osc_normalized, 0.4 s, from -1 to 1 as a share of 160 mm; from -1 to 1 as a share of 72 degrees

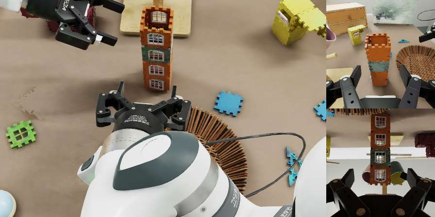R 444 45 167, 91 -7 -41, 7 100 -1, 87. L 572 108 177, -9 -91 -40, -100 10 0, 76. Camera -7 2 867, 50 2 -86, 4 -100 0

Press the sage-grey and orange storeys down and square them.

[0.000, 0.000, 0.000, 0.000, 0.000, 0.000, -1.00, -0.013, -0.163, -0.073, 0.000, -0.003, -0.002, -0.75]
